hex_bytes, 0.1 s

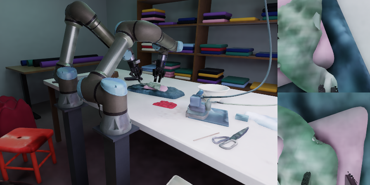R 154 347 1483, -19 97 -17, 75 26 61, 45. L 5 338 1487, 37 93 -4, -76 28 -58, 9. Camera 432, 0 29 96, 100 0 0

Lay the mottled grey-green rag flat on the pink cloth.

8008048108008008007E1800800800800800800FFF
